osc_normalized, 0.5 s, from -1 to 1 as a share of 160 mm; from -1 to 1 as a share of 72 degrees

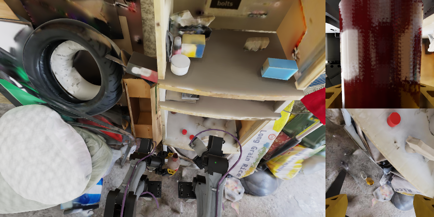R 147 -163 644, 43 2 -90, 62 -73 28, 65. L 106 -17 595, -2 -92 -40, 100 -3 0, 59. Camera -120 21 1482, 54 3 -84, 3 -100 -1

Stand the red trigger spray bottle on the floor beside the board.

[-0.074, 0.155, 0.326, 0.087, -0.069, -0.204, -0.27, 0.000, 0.000, 0.000, 0.000, 0.000, 0.000, 0.60]
